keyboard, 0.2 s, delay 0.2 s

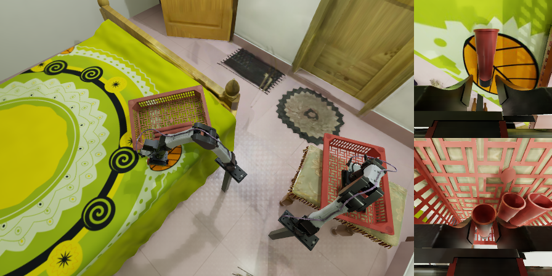R 786 1158 306, -2 100 -1, 95 2 -30, 39. L -279 1182 491, -36 93 -1, 0 1 100, 56. Camera 1220, 0 87 49, 100 0 0

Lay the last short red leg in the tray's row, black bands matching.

R> f1 x39 L> a1 x1
